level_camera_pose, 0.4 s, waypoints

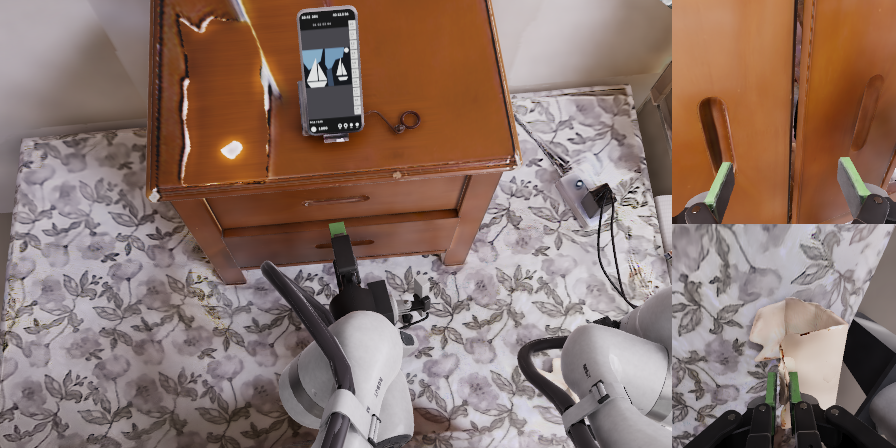R 397 1194 172, -6 100 -6, 34 -4 -94, 9. L -38 1048 349, -19 34 92, 7 94 -33, 85. Camera 1348, -4 94 34, 100 4 0
R599798293494600494534496406009 L491762337481534592507594467085

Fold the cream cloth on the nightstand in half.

R602797288494600495535497407000 L491762337481534592507594467086
